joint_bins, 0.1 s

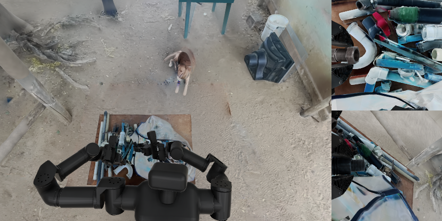R joints -36 -15 63 -106 -87 37 -38, 356 226 176, 32 74 -59, 59 -64 -49, 30. L joints -44 95 -65 -127 138 46 46, 247 321 149, 4 -14 -99, 2 -99 14, 30. Camera -86 -3 1465, 50 3 -87, 4 -100 -1

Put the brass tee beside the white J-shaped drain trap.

123 132 133 132 133 132 130 0 132 130 123 122 120 122 130 0
